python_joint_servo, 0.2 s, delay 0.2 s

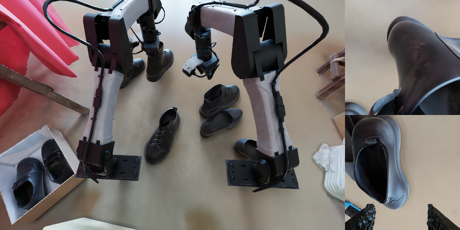R joints 24 141 121 -80 8 -102, 402 -95 187, -11 -21 -97, 79 57 -22, 51. L joints -12 150 142 -82 0 -103, 491 145 206, 1 0 -100, 100 0 1, 8. Camera -73 9 705, 46 6 -89, 5 -100 -4
right.servo_j([0.417, 2.458, 2.106, -1.402, 0.148, -1.782])
right.gripper.move(0.051)
left.servo_j([-0.213, 2.610, 2.486, -1.428, 0.000, -1.794])
left.gripper.move(0.008)

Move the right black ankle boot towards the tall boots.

right.servo_j([0.422, 2.470, 2.125, -1.470, 0.180, -1.796])
right.gripper.move(0.052)
left.servo_j([-0.213, 2.597, 2.467, -1.416, -0.002, -1.793])
left.gripper.move(0.000)
